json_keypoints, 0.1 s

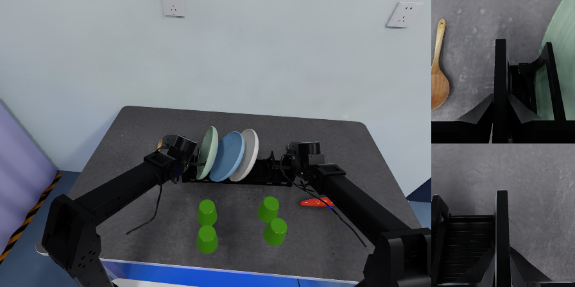R 458 -237 155, 70 2 -71, 4 -100 1, 13. L 438 157 157, 69 3 -72, 5 -100 0, 13. Camera -66 15 798, 69 4 -72, 8 -100 2
{"right": {"points": [374.4, -240.4, 240.6, 457.6, -221.0, 154.7, 458.9, -253.9, 154.9]}, "left": {"points": [355.3, 153.2, 243.1, 439.1, 141.0, 156.5, 437.6, 173.8, 156.6]}}

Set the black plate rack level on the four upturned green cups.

{"right": {"points": [330.5, -248.4, 256.9, 416.4, -231.7, 174.2, 417.9, -251.7, 174.2]}, "left": {"points": [296.7, 144.9, 259.7, 384.1, 144.3, 176.9, 382.1, 164.2, 177.1]}}
